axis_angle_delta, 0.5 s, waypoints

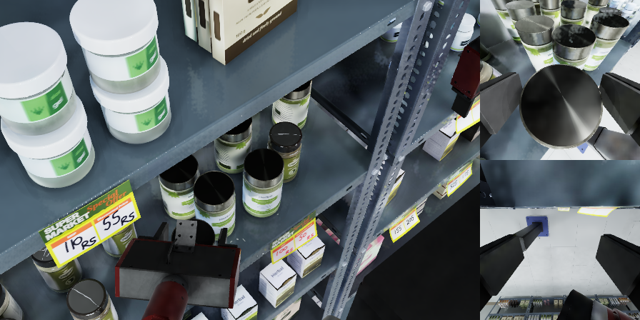R 290 -435 113, 0 -2 -100, 1 -100 2, 78. L 374 111 109, 57 -57 -59, -70 -71 0, 78. Camera 5 318 888, 46 -36 -81, -62 -78 0

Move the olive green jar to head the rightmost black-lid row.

right gripper: 7.8
left position: 1.3 -1.3 3.8; rotation: -0.97 -0.15 0.19 0.3
